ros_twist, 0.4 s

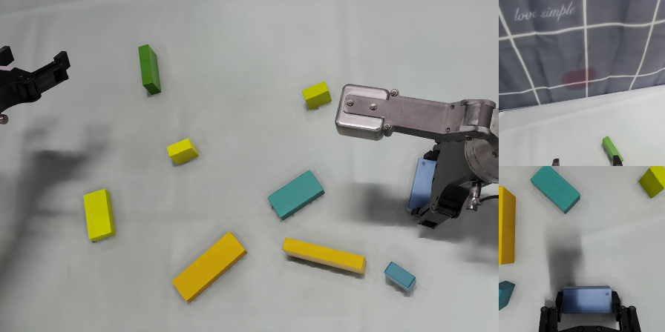R 375 -201 21, 7 39 -92, 98 -19 0, 59. L 469 234 162, 82 -11 -56, -13 -99 0, 71. Camera 154 -199 710, 32 27 -91, 10 -96 -25

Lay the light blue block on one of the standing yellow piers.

right_twist: {linear: {x: 0.002, y: 0.007, z: 0.022}, angular: {x: 0.01, y: 0.00, z: -0.01}}
right_gripper: {position: 0.047}
left_twist: {linear: {x: 0.000, y: 0.000, z: 0.000}, angular: {x: 0.00, y: 0.00, z: 0.00}}
left_gripper: {position: 0.071}
